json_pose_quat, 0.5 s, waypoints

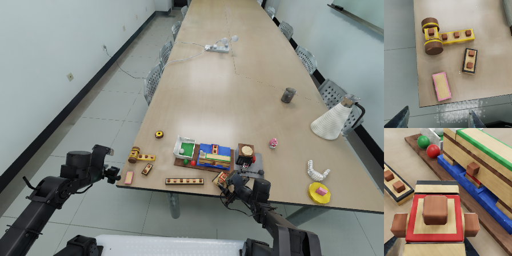R 284 -230 56, 63 63 -44, 71 -71 0, 51. L 268 251 201, 66 -16 -73, -25 -97 -1, 51. Camera -64 -69 820, 67 0 -74, 2 -100 2
{"right": {"position": [0.284, -0.230, 0.056], "rotation": [0.201, -0.784, -0.326, -0.488], "gripper": 0.051}, "left": {"position": [0.268, 0.251, 0.201], "rotation": [0.043, 0.922, -0.117, 0.365], "gripper": 0.051}}

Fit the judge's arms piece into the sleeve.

{"right": {"position": [0.252, -0.263, 0.076], "rotation": [0.201, -0.786, -0.324, -0.486], "gripper": 0.052}, "left": {"rotation": [0.042, 0.922, -0.118, 0.366], "gripper": 0.052}}
